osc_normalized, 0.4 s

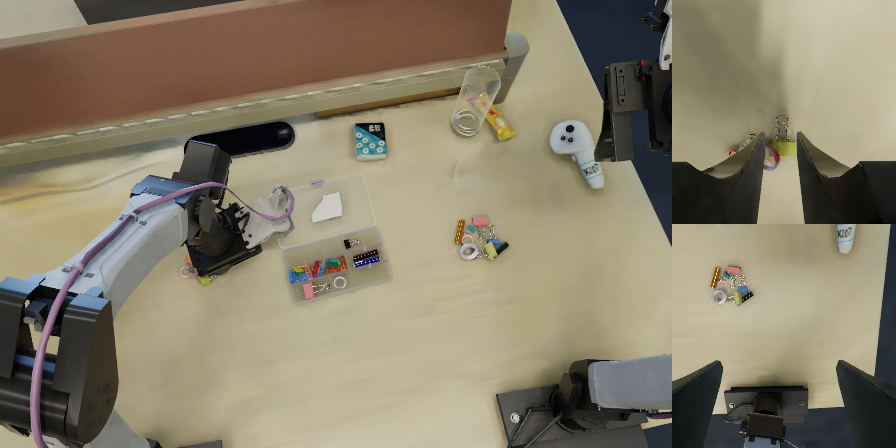R 272 -359 317, 44 -1 -90, -3 -100 0, 87. L 303 183 38, 4 -24 -97, -98 -22 2, 23. Camera 3 43 868, 38 -6 -92, -16 -99 0

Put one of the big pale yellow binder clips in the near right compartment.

[0.000, 0.000, 0.000, 0.000, 0.000, 0.000, -1.00, 0.003, -0.008, -0.108, 0.000, 0.000, 0.000, 0.46]
